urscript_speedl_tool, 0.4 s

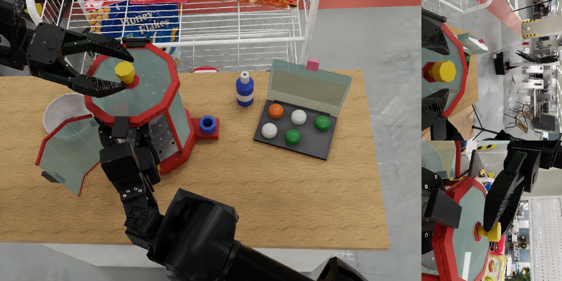R -230 643 373, -30 18 94, 95 0 30, 36. L -202 569 414, 92 37 -11, -12 0 -99, 56. Camera 851, -8 90 43, 100 9 0

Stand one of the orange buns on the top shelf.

speedl(in_tool([0.000, 0.001, 0.000, 0.00, 0.00, 0.00]), a=5) # right
rq_move(119) # right
speedl(in_tool([0.000, 0.000, 0.000, 0.00, 0.00, 0.00]), a=5) # left
rq_move(97) # left
